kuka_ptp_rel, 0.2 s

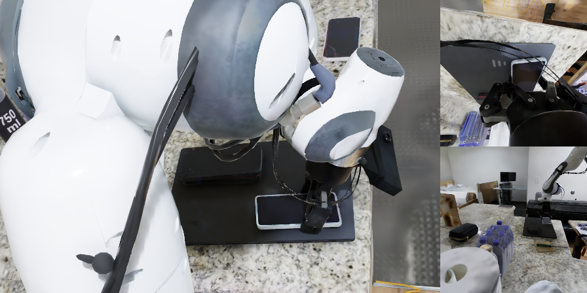R joints -33 13 8 -140 30 139 -137, 415 -127 36, 0 39 -92, -100 5 2, 73. Camera -144 -184 789, 69 21 -69, 6 -97 -24

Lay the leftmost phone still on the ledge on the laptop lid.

PTP_REL {A1 -0.04, A2 1.13, A3 0.14, A4 0.20, A5 0.37, A6 1.03, A7 -0.50}
GRIP(32.8)
